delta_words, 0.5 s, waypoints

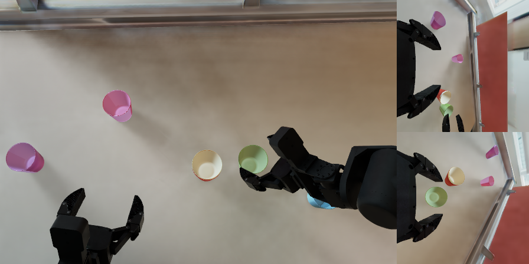R 139 856 205, -48 77 43, 67 0 74, 98. L -181 749 101, 11 57 82, 99 -1 -13, 105. Camera 971, 0 96 29, 100 0 0

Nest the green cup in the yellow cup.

R left 4 down 31 tipaway 0 close 4 L left 39 down 15 away 15 tipnear 2 ccw 3 close 7
